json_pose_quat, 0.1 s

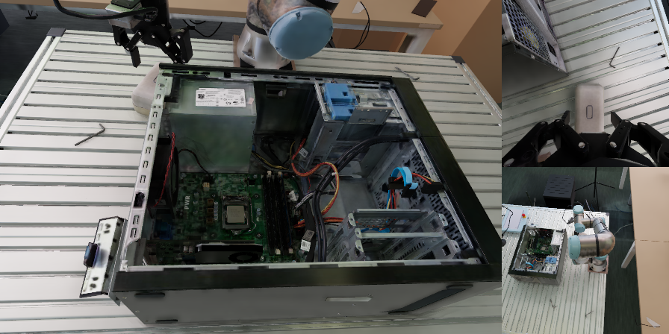R 187 -249 78, -1 0 -100, -32 -95 0, 88. Camera 735 -123 484, -59 11 -80, 5 99 10
{"arm": {"position": [0.187, -0.249, 0.078], "rotation": [0.000, -0.987, 0.161, 0.003], "gripper": 0.088}}

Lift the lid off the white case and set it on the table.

{"arm": {"position": [0.188, -0.248, 0.043], "rotation": [0.001, -0.987, 0.161, 0.003]}}
